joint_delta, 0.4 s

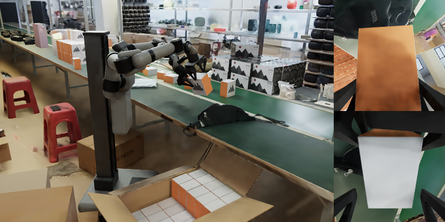R joints -83 62 -47 -110 4 -13 -78, 458 -96 730, 33 26 -90, 53 74 41, 80. L joints -87 47 -64 -130 -86 -42 -43, 439 -50 674, 80 -32 -51, 57 69 45, 63. Camera 455 -1688 1092, -10 93 -34, 99 11 0

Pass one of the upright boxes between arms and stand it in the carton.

R504487487496478514516460 L500499500500501501497461
